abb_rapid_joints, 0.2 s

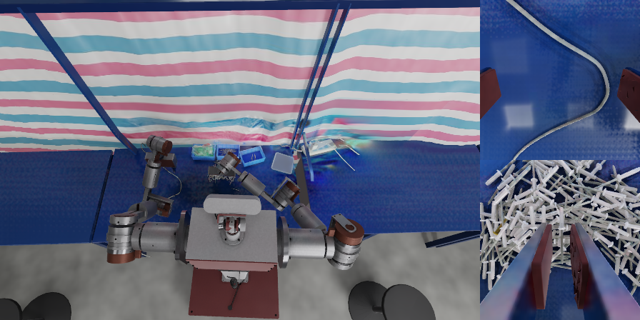R joints 148 -114 -140 -53 16 89 56, 487 103 43, 39 8 -92, -1 -100 -9, 11. L joints -115 -88 105 -109 -12 133 -20, 460 422 107, -2 0 -100, -1 -100 0, 84. Camera -176 -26 1421, 48 1 -88, 4 -100 1
T_ROB_R: MoveAbsJ [147.9,-113.8,-139.9,-52.9,16.0,88.8,56.0], vmax, fine, tool0;
T_ROB_R: g_MoveTo 11.5;
T_ROB_L: MoveAbsJ [-114.6,-87.5,105.0,-108.8,-11.5,132.7,-19.8], vmax, fine, tool0;
T_ROB_L: g_MoveTo 84.0;

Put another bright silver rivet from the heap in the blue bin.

T_ROB_R: MoveAbsJ [147.8,-113.9,-139.8,-52.2,15.9,88.5,56.2], vmax, fine, tool0;
T_ROB_R: g_MoveTo 10.5;
